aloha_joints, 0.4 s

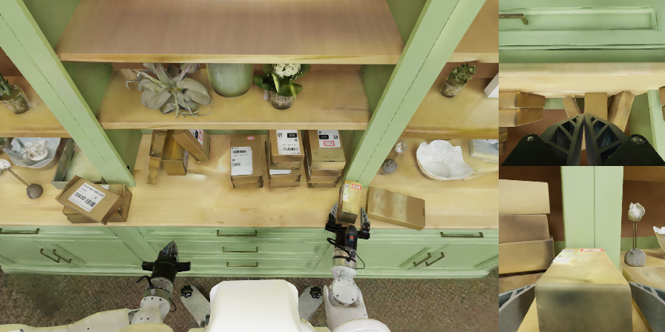R joints 64 80 -86 -98 12 -18 -12, 474 -347 54, 97 -25 0, -25 -97 -1, 86. L joints 62 -2 11 -135 131 30 -59, 347 266 72, 91 -2 -40, 2 100 1, 0. Camera -3 3 1085, 54 0 -84, -1 -100 -1
[1.074, -0.035, 0.188, -2.360, 2.284, 0.519, -1.029, 0.00, 1.117, 1.392, -1.507, -1.703, 0.207, -0.307, -0.210, 0.99]

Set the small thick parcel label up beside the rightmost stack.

[1.074, -0.035, 0.188, -2.360, 2.284, 0.519, -1.029, 0.00, 1.117, 1.385, -1.503, -1.700, 0.215, -0.309, -0.198, 0.53]
